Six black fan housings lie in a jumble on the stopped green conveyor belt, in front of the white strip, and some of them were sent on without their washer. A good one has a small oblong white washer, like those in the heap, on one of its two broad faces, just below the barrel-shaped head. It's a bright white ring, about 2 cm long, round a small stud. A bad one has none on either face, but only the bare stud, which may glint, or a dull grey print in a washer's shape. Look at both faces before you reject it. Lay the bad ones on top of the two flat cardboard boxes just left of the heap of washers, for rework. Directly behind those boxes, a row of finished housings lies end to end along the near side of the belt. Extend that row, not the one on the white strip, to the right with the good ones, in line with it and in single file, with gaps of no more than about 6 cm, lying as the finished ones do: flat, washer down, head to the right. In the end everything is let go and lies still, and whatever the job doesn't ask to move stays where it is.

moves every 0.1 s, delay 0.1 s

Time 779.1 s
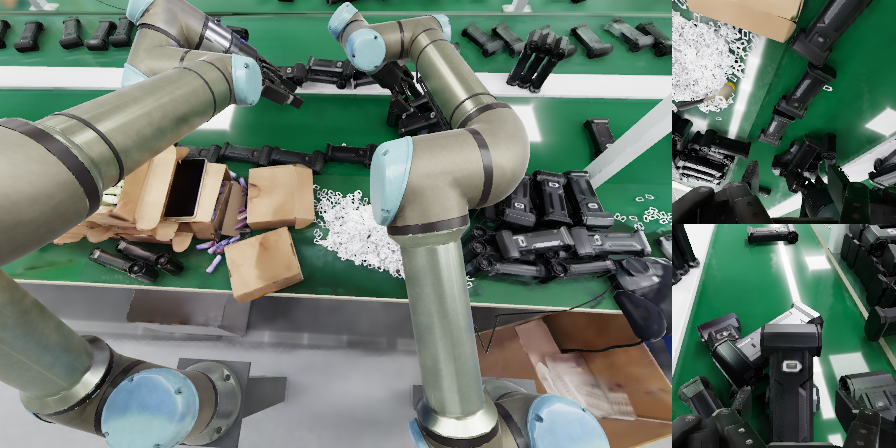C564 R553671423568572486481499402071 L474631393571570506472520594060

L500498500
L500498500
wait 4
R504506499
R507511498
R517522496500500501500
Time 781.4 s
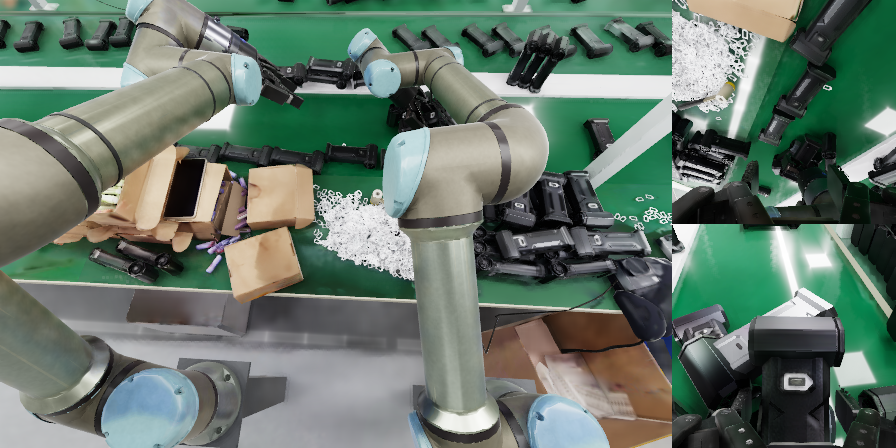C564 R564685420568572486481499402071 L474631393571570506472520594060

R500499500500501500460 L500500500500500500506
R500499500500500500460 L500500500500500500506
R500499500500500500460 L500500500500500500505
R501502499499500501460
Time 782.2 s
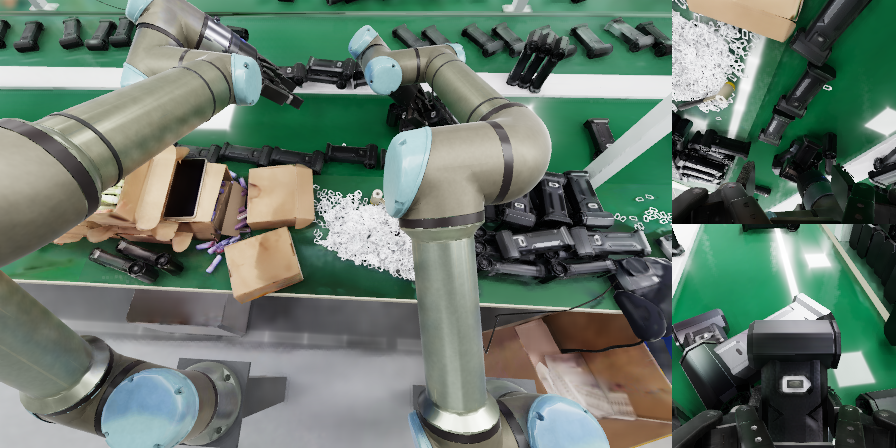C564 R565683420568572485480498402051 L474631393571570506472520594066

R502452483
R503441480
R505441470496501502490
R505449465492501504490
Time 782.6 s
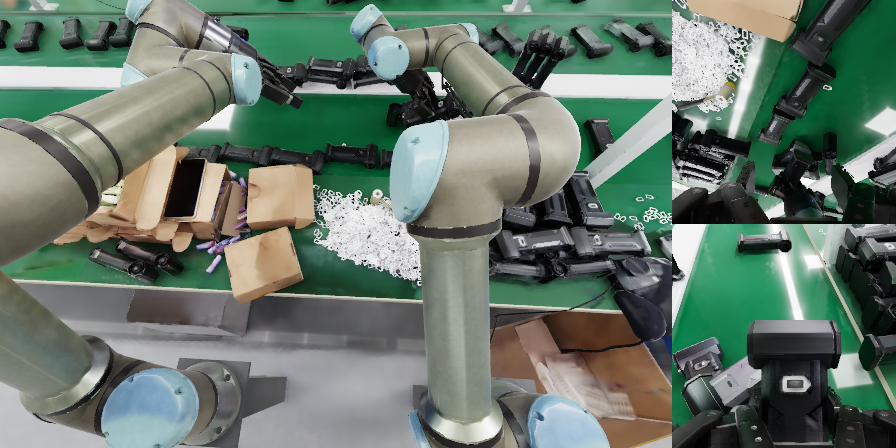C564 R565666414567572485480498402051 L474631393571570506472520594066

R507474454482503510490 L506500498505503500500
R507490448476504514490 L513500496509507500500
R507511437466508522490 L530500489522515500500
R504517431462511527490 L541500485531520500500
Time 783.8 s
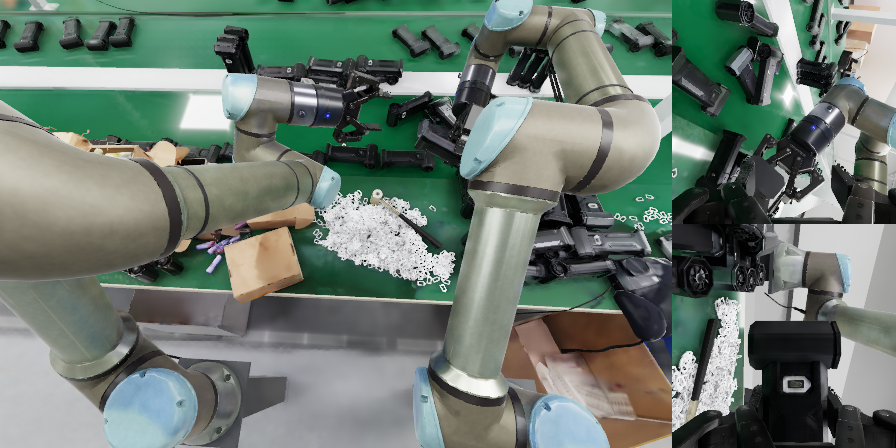C564 R560648359465522409507404474051 L522628377587540529528412539066

R490468507486523515490 L537503487528510496500
R494478507490516510490 L527502490520507497500
R498490504496507504490 L511502496508503499500
R499495502498503502490 L505502498504501500500
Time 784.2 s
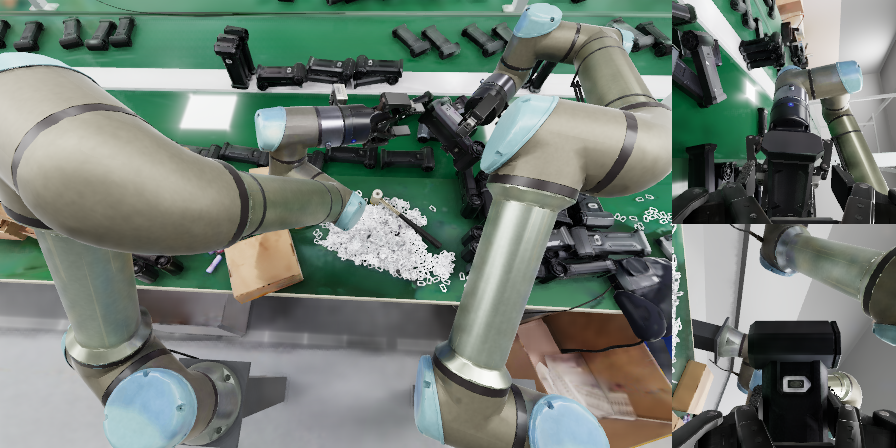C564 R555634360435491424524404490051 L539628371593522528525404492066

L500503501
L500502500
L500502500
L500502500
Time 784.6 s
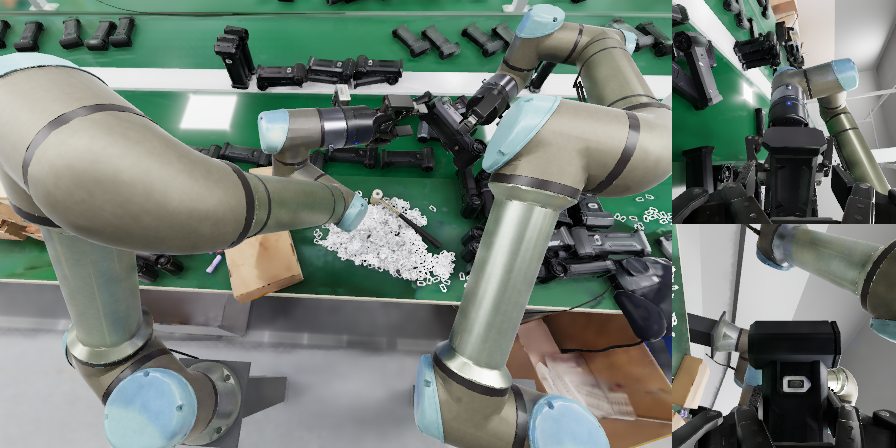C564 R555633360434490425525404490051 L539628371593522528525404490066

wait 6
L504500501
L509500503500501500500
L521501506501501499500
L529503508501502499500
L531504508
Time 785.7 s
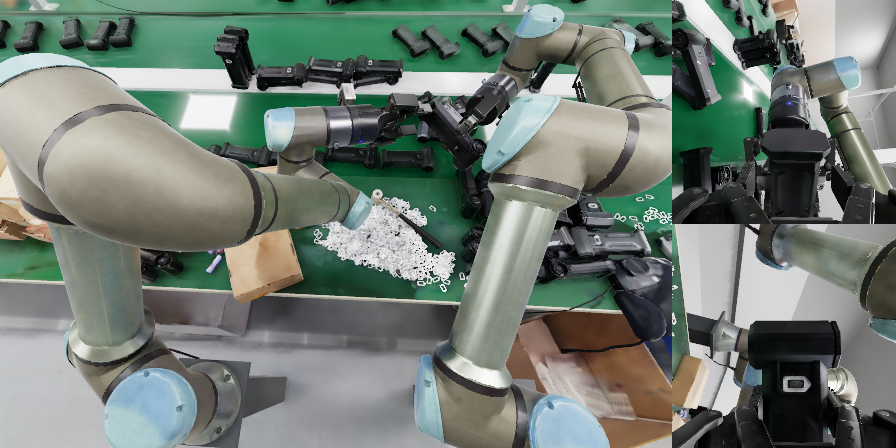C564 R555633360434490425525404491051 L544629372594521527525404490066

L527504508
L518503505
L511502503
L504500500
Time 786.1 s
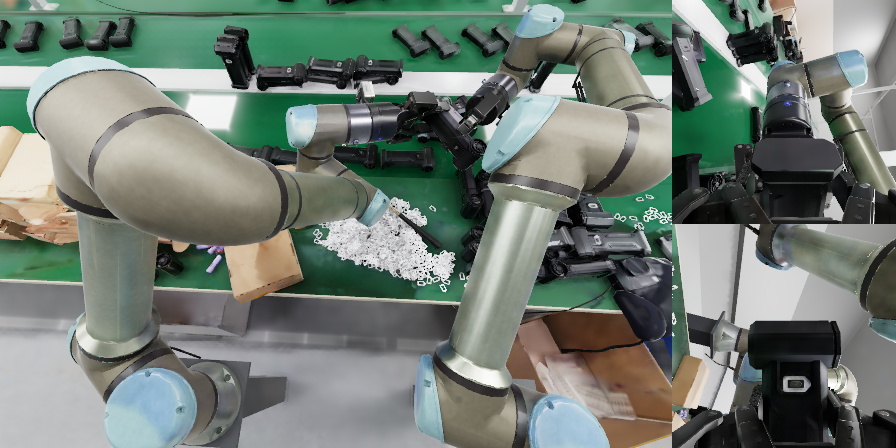C564 R555633360434490425525404491051 L552630375594521527524404489066

L503500500
hold
hold
hold
L501499500500500500460
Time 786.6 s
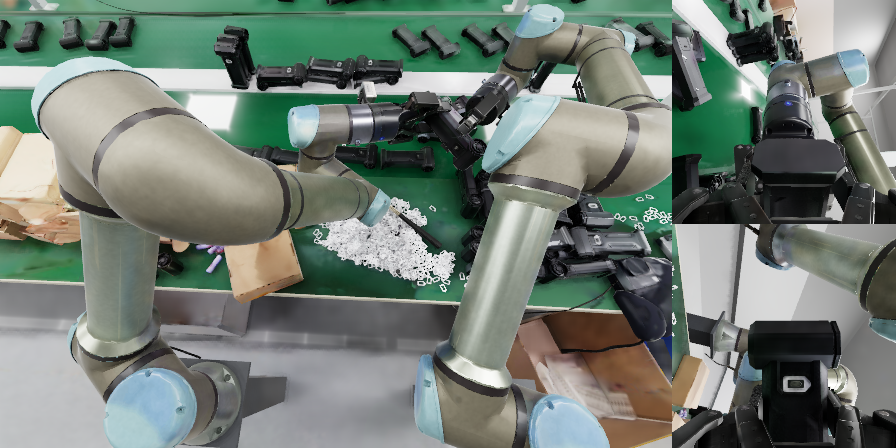C564 R555633360434490425525404491051 L553631375594521527524404489066

L501499500500500500460
L500499500500500500460
L500499500501500500460
L500499500501500500460
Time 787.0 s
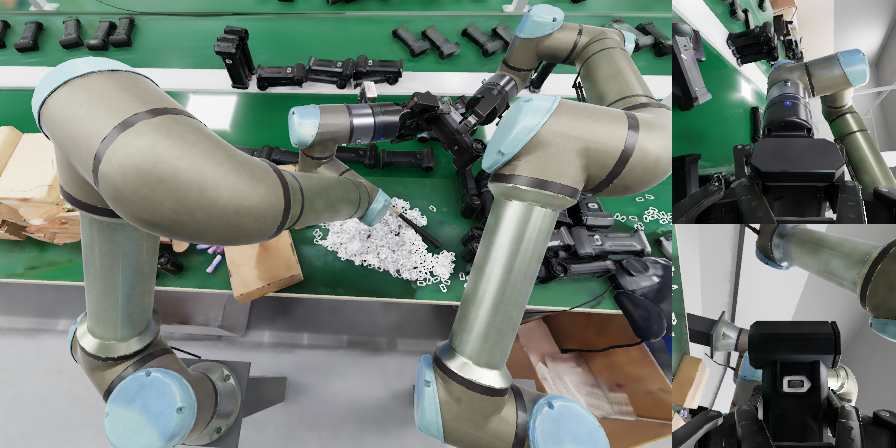C564 R555633360434490425525404491051 L553631375594521527524404489051

L500499500501500500460
hold
hold
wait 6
R501500500500500500515
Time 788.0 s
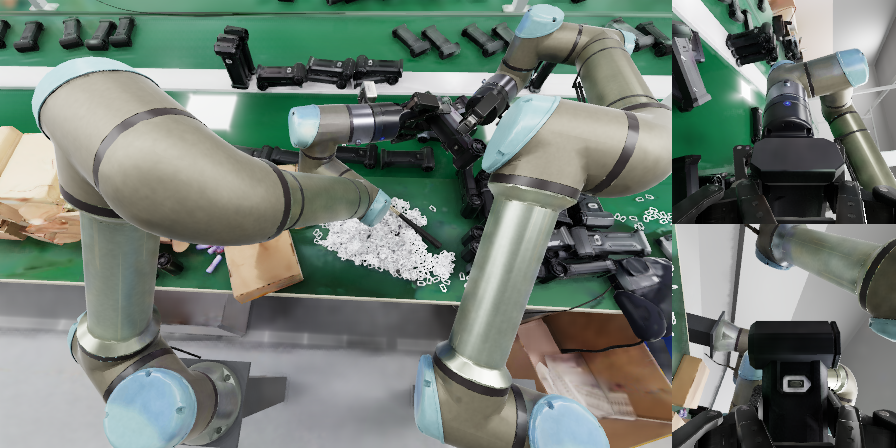C564 R555633360434490425525404491051 L553631375594521527525404489050

R501500501500500500515
R504500504500500500515
R506501506500500500513
R513504513501500500500
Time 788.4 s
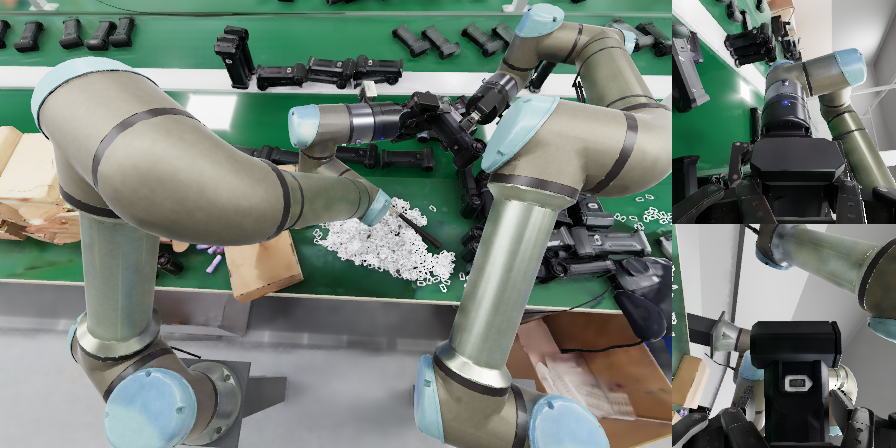C564 R555633361434490425525404491066 L553630375594520527524404488050

R517506518503500500500
R524517526512498499500 L499503499497499501490
R527525528519495498500 L498504498495499501490
R530539533532491496500 L503512501485496504490
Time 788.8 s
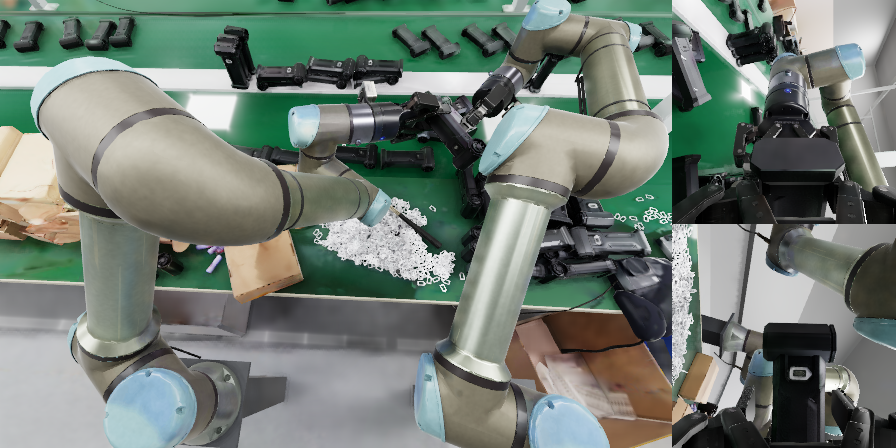C564 R562637368435497424525405483066 L553631375594522527525404490050

R530545535540488495500 L508519505476494506490
R531546544548485494500 L517531513461487511490
R531541550550482492500 L522538519454483514490
R533527560549481490500 L529546525448477519490
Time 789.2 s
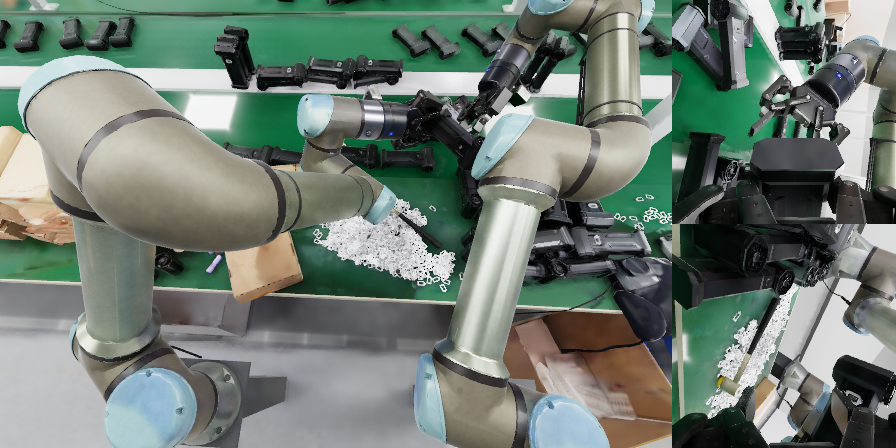C564 R573653382449540424525423442066 L556639377588540526533409526050

R533517563546481489500 L531549527448474521490
R533503569541483488500 L533552528450470524490
R532493569539483487500 L532552528453468525490
R530481569536485487500 L528553525462470525490
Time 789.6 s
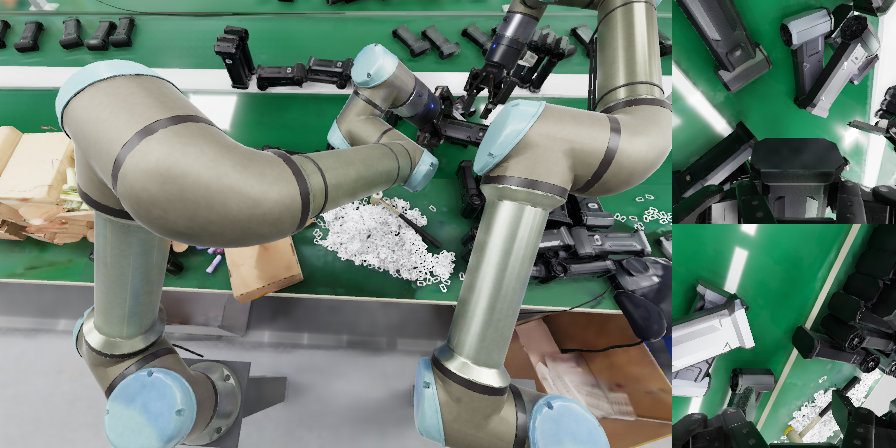C564 R585659405473583451534460415066 L567656387565575514532456584050

R529474566534485487500 L524555522469473523490
R523472556527489488500 L517558515480481518490
R519473547522491489500 L513559511486486513490
R512480531514494492500 L505557504493493506490
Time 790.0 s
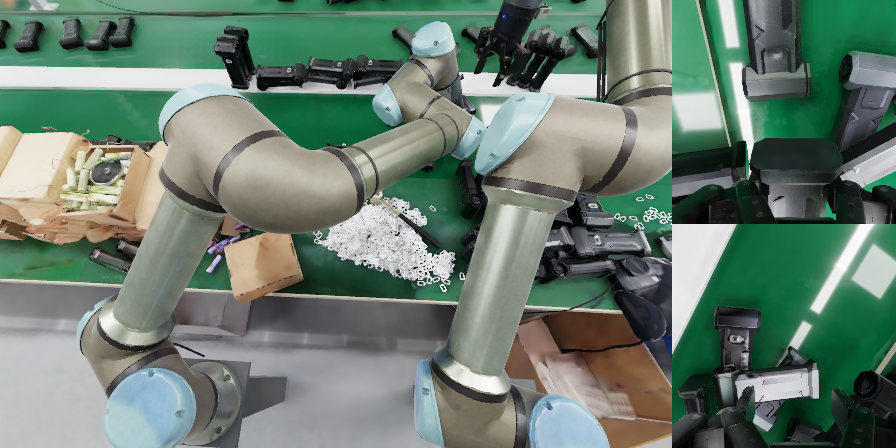C564 R595652428493598484545489411066 L575675394540592500510495599050

R509485521510495495500 L503552502497497502490
R503492508505498498500 L500541499
R502495503 L499533500
R500497500 L499520500
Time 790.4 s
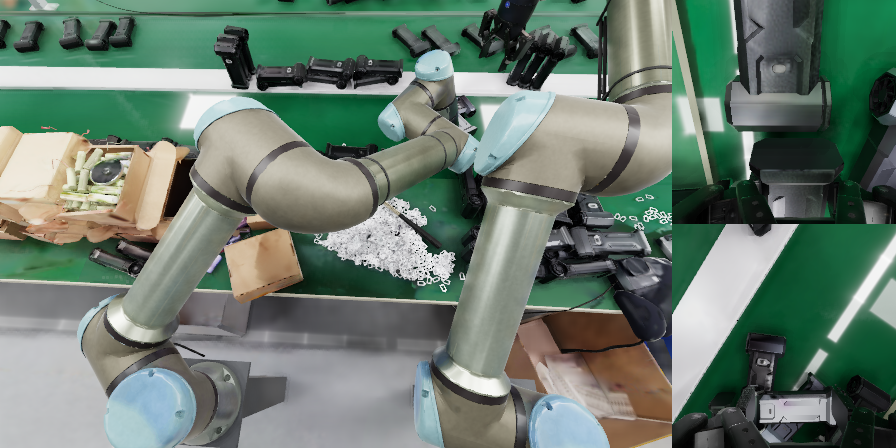C564 R597647435499600495549496413066 L577692395537593498506499600050

R501498500 L499513500
R500498500 L499506500
L500504500
R500498500 L499503500
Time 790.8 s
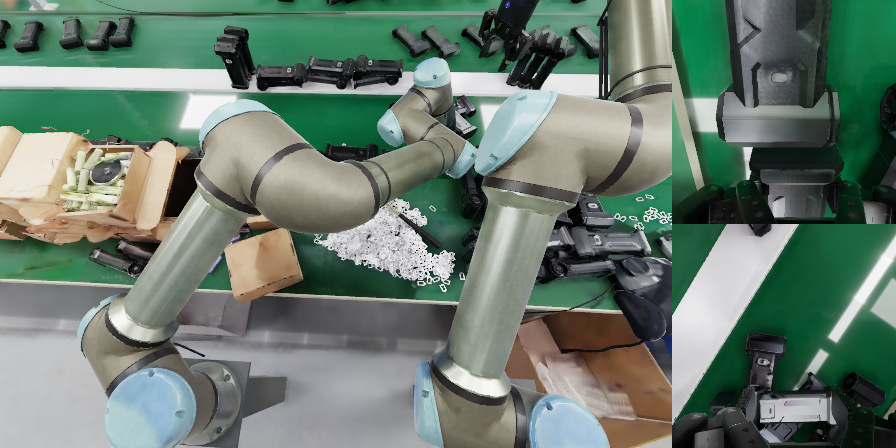C564 R597647435499600496549497413066 L577695395537593498506499600050

R501498500 L499503500
hold
hold
hold
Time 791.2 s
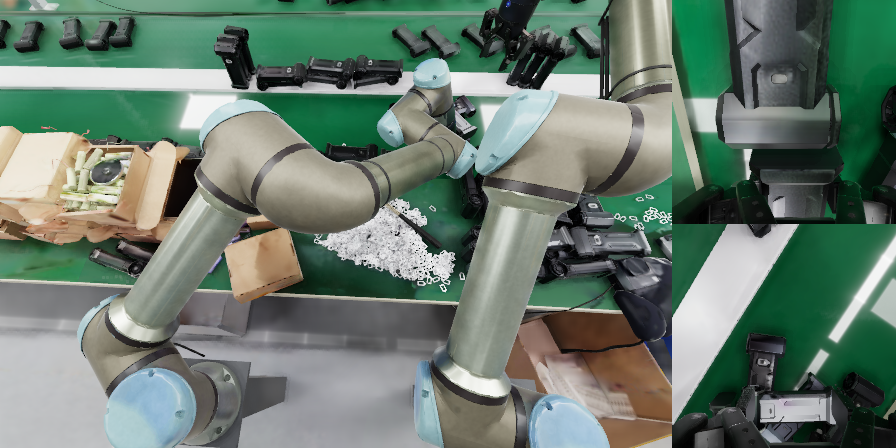C564 R598647435499600496549497413066 L577696395537593498506500600050

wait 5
R500500500500500500505 L500500500500500501514
R500500500500500500505 L500500500500500501510
R498502499501504500505 L499498500500500501510
R497505498501509501500 L499495500500500500506
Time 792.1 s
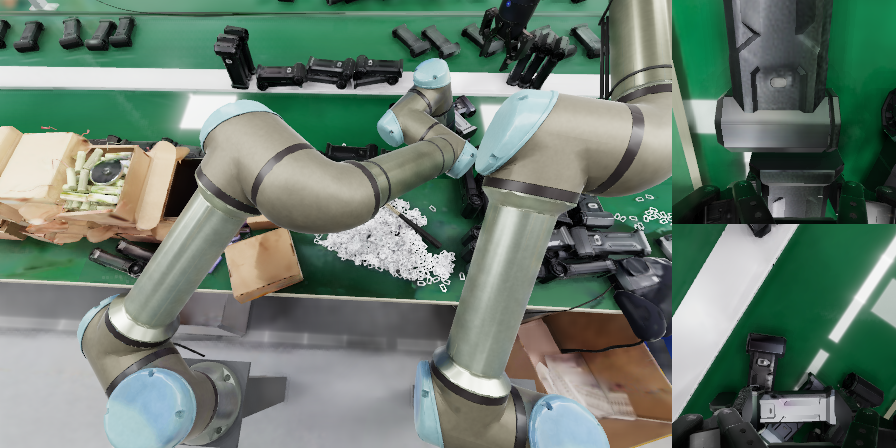C564 R598647435499600496548497412070 L576696395536593498506500600057

R493511494503520502500 L497483500
R490515492504528503500 L495471500
R486521487506541505500 L488456498501498499500
R484523486507548508500 L482449496501497500500
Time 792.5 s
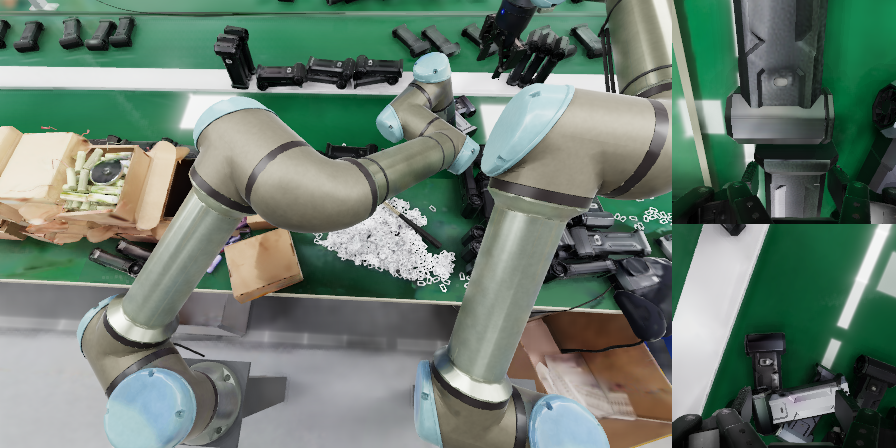C564 R595651433496600501524502403071 L575691395536593498506500600060

R483527483506553511500 L468443490501492500500
R483527484505553512500 L459442487501489501500
R483527484503552513500 L445447480501485500500
R482527484503551514500 L439451478502483500500
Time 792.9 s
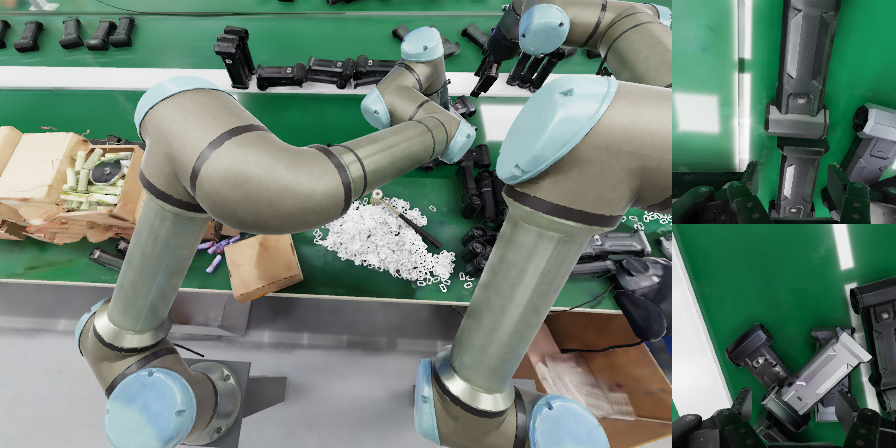C564 R589660428488598513460508409071 L563673391535593502495499600060

R485523486502544514500 L432456475502481500500
R487520488502537513500 L432455475502481500500
R492513492501524509500 L432456475501481500500
R494510494500517506500 L432456474502481500500
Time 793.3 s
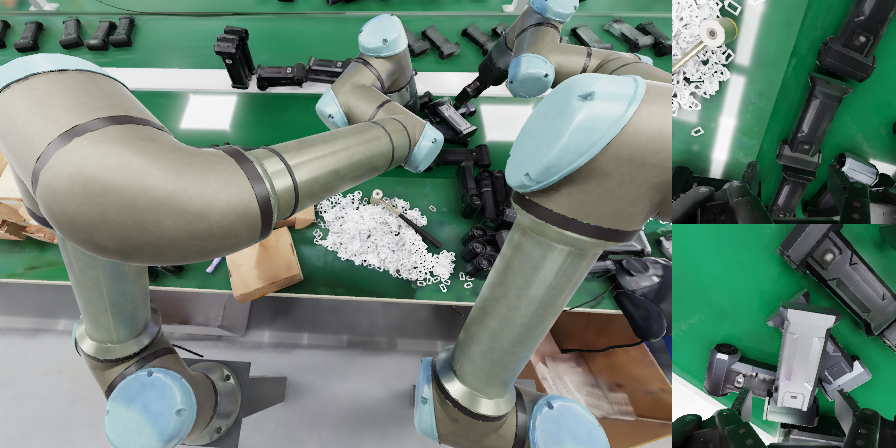C564 R583668423482595525419499442071 L539658382533594512473498596060

R498505498500507503500 L432456474502480500500
R499503499500504501500 L431456474502480499500
L431456475502481499500
L431457474502481499500
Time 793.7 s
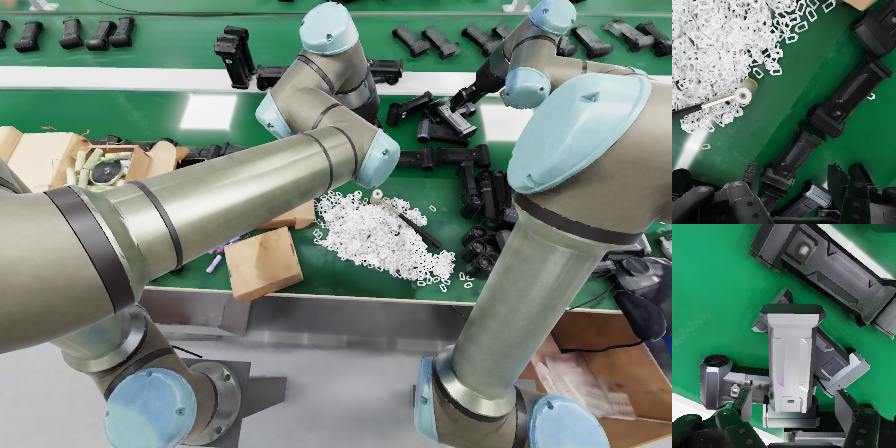C564 R582670422481594527413496451071 L514643372530593521450496587060

L431457474502481499500
L431458474502480498500
L430458474503480498500
L431458474503480498500
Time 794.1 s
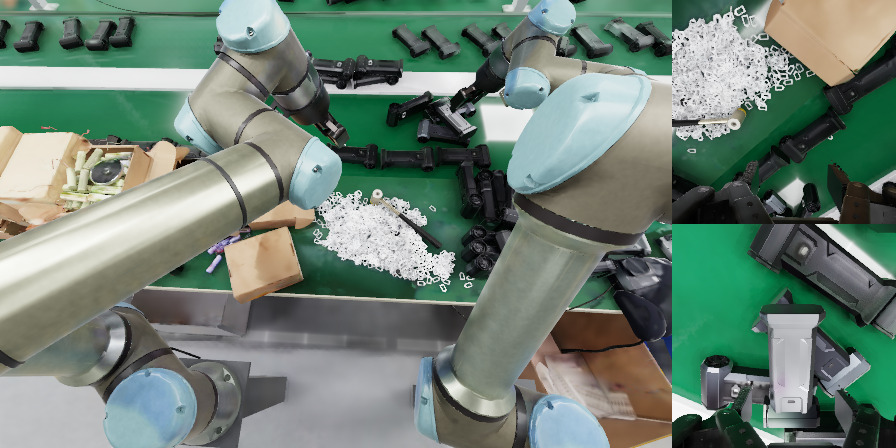C564 R582670422481594527413497451071 L489629363525592530431495572060

L431458473503481498500
L431458473502481498500
L430458473503481498500
L430458474503480498500
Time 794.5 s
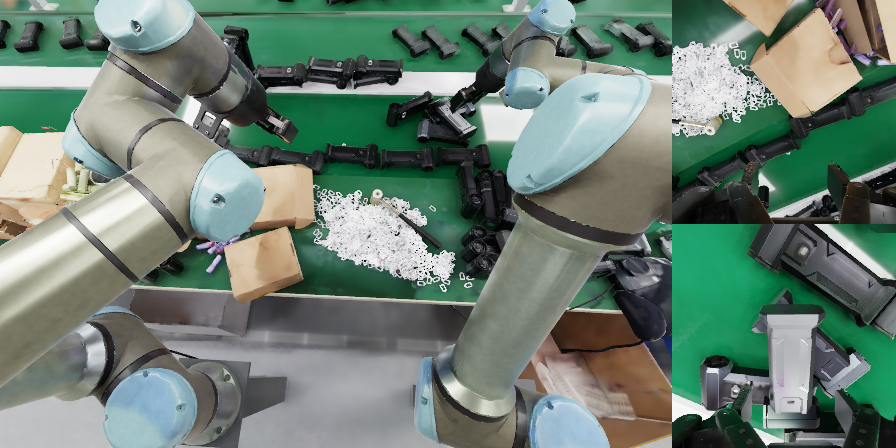C564 R582670422481594527413497451071 L468616355520591537417495556060

L430458473504480497500
L430458473503480497500
L431457473504481497500
L432458474504481497500
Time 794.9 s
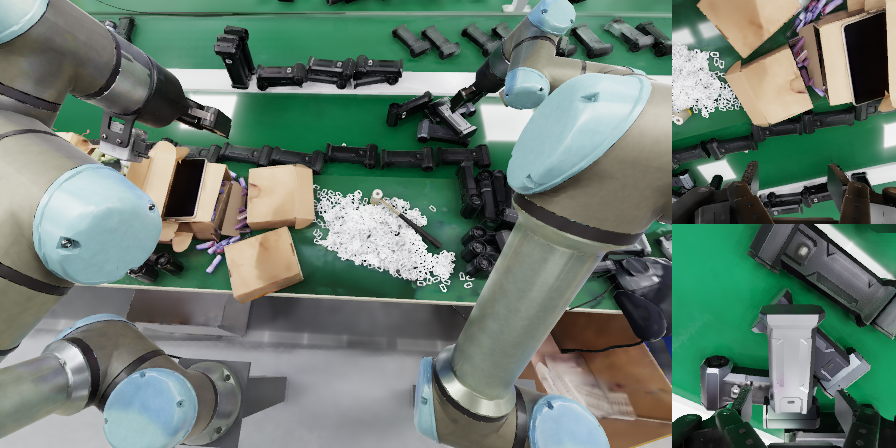C564 R582670422481594527413497451071 L439600344511589545405496531060

L440463477504483497500
L447467480503485497500
L464477486502490498500
L475483490502493499500
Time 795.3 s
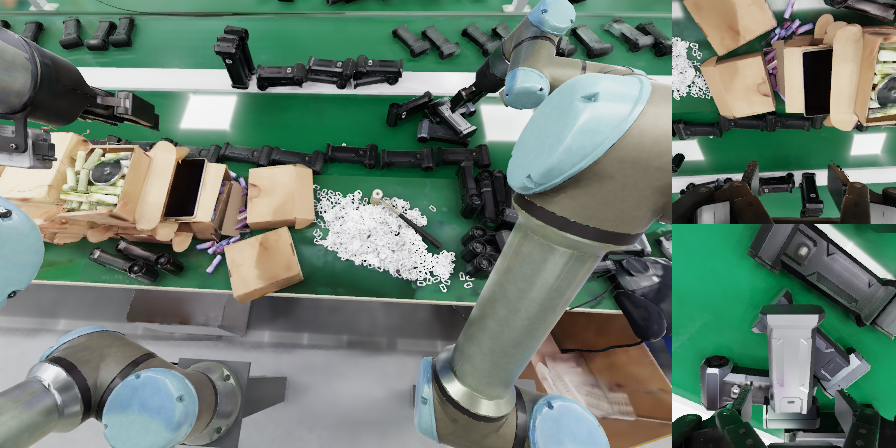C564 R582670422481594527413497451071 L419588336504587550401499511060

L490492495
L495495497
L499498499
L499498499
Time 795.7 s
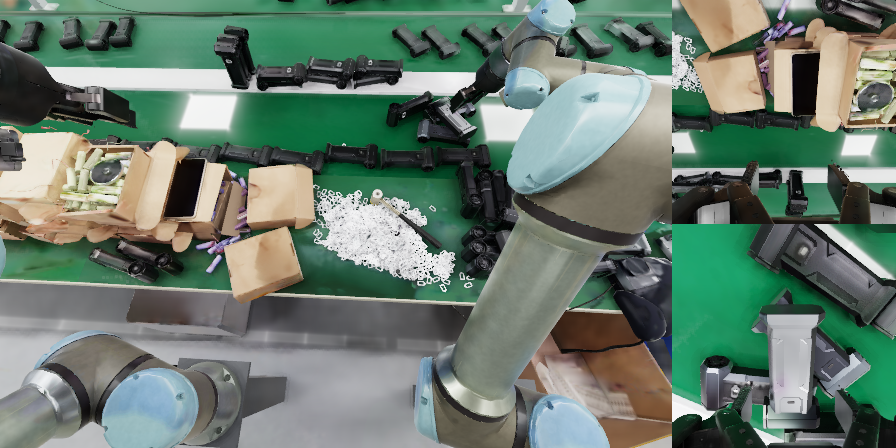C564 R582670422481594527413497451071 L414585334503586551400499507060

L499498499
L499498499
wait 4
R500507500499499501500
R499513500
R497528503500499502500
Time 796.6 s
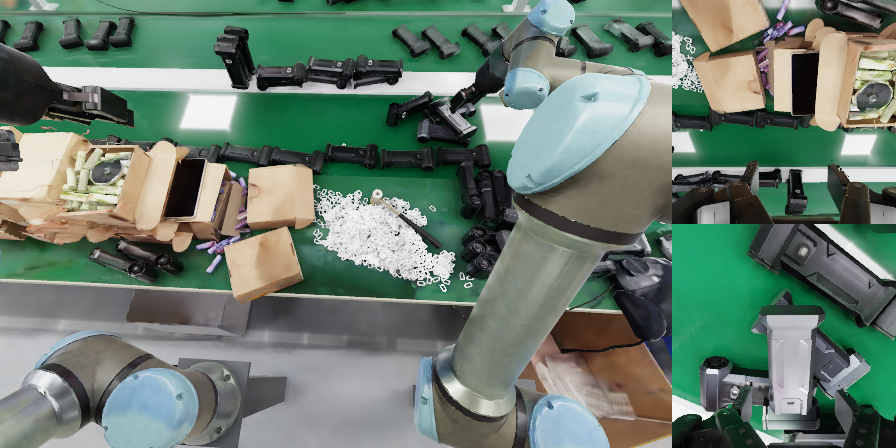C564 R582671422481595526413496450071 L414585334503586551400499507060

R496536506
R494540507
R494534508
R495522506
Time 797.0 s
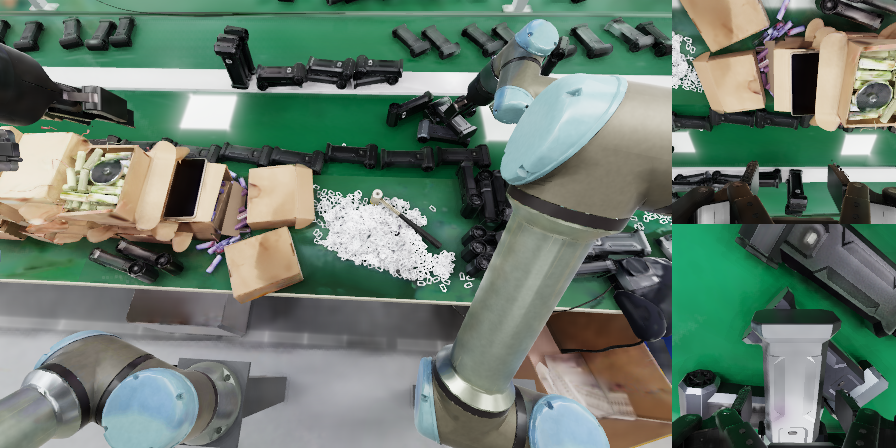C564 R581683424479594526414495450071 L414585334503586551400499507060

R498513504
R499504502
R500502501
hold
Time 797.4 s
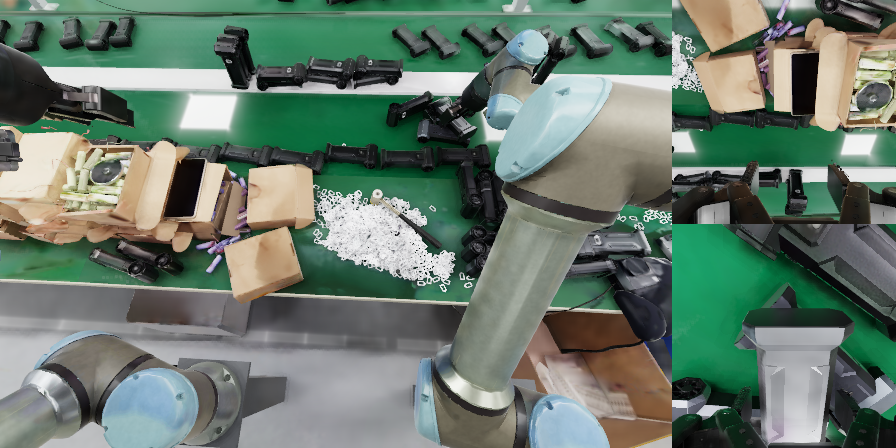C564 R580688425479594526414495450071 L414585334503586551400499507060

hold
hold
R501499501500500500460
R501499501500500500460
R501498501500500500460
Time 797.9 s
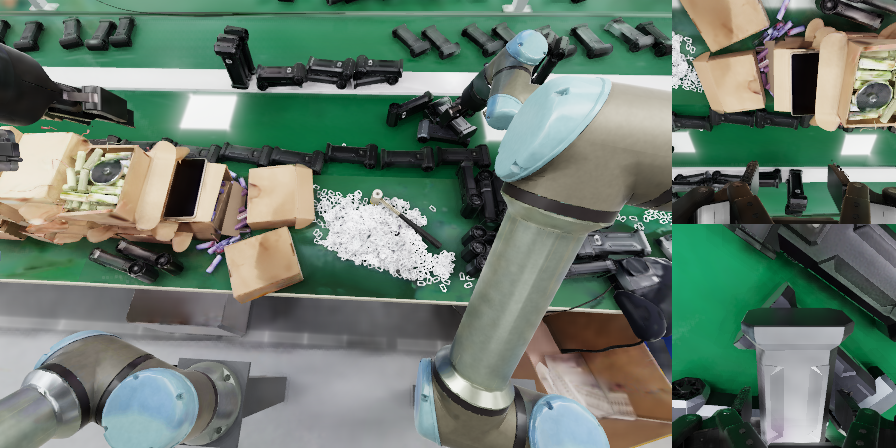C564 R580688425479594526414495450063 L414585334503586551400499507060

R500499500500500500460
R500496500500500500460
R500492500500500500460
R497482494495502503460
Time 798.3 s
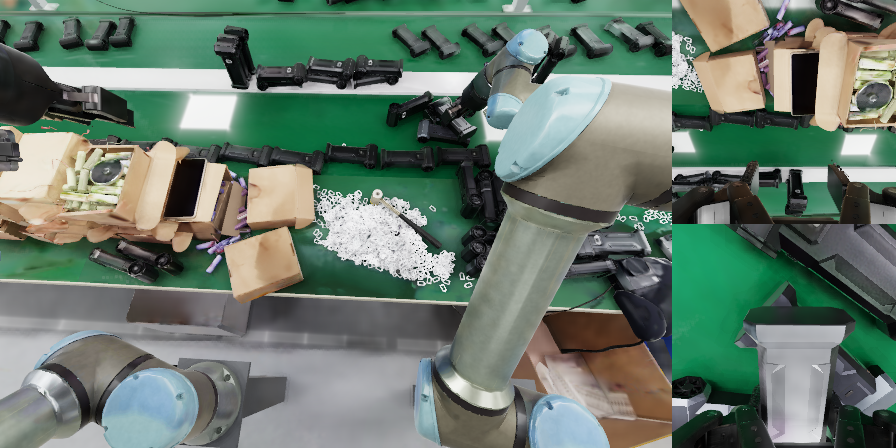C564 R580687425479594526414495450051 L414585334503586551400499507060

R494472489491504505490
R485463473479510510490
R479460461470514512490
R470460444456520515490
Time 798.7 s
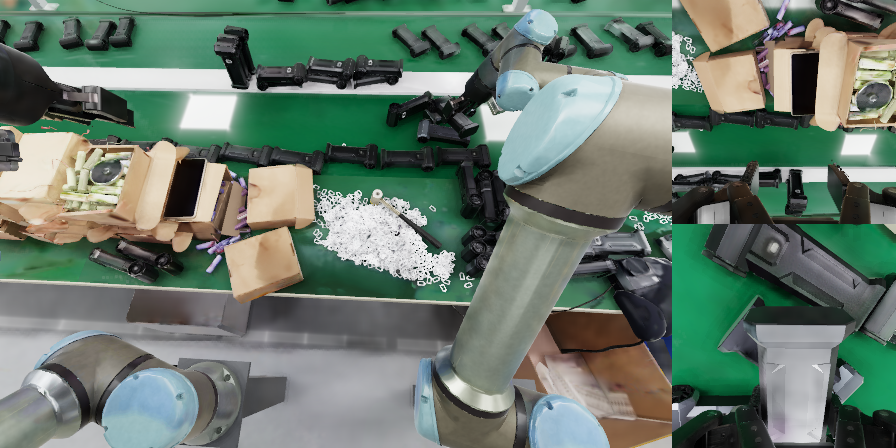C564 R576679418473596511411480459051 L414585334503586551400499507060

R464464435448522516490
R461468428441524514490
R460470427438524511490
R461470428436522506490
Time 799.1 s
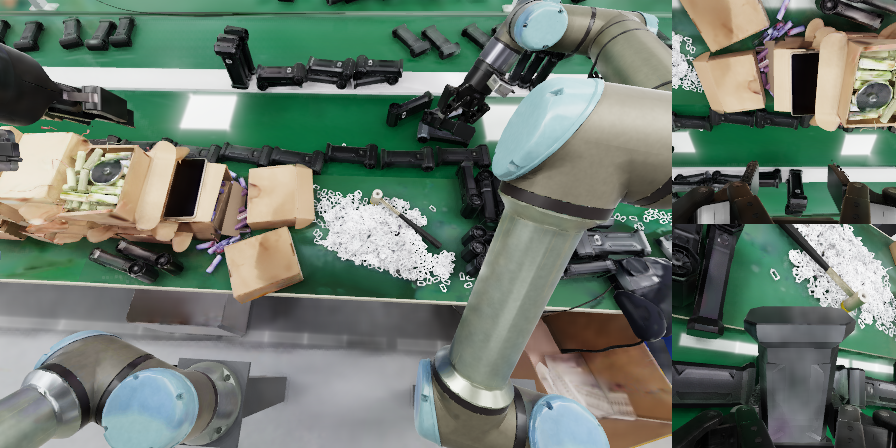C564 R564666395452579462413452509051 L414585334503586551400499507060

R461470429435520503490
R466473438442514500490
R470476446449511499490
R479484464465506499490
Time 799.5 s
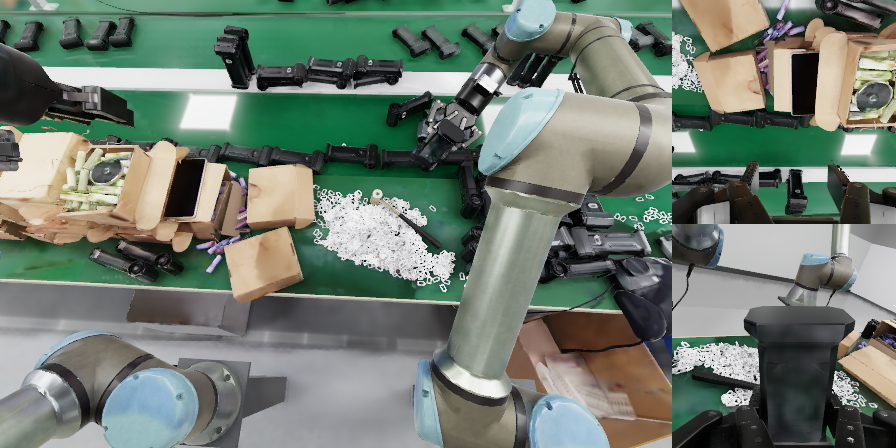C564 R551656370437533430422476558051 L414585334503586551400499507060

R485489475476504499490
R493495490490502499490
R497498495495501499490
hold
